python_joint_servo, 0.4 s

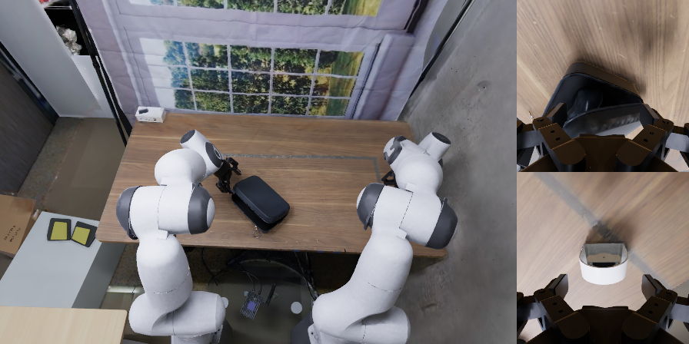R joints -8 26 -24 -108 16 116 -38, 500 -515 123, -18 18 -97, -72 -69 1, 85. L joints 2 19 -5 -122 -39 132 -93, 547 142 110, -6 -48 -87, 97 -25 7, 85. Camera -112 33 1251, 53 1 -85, 3 -100 1
right.servo_j([-0.144, 0.460, -0.411, -1.880, 0.273, 2.033, -0.671])
right.gripper.move(0.085)
left.servo_j([0.038, 0.337, -0.087, -2.137, -0.674, 2.305, -1.623])
left.gripper.move(0.085)

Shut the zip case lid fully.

left.servo_j([0.034, 0.447, -0.054, -2.052, -0.600, 2.270, -1.661])
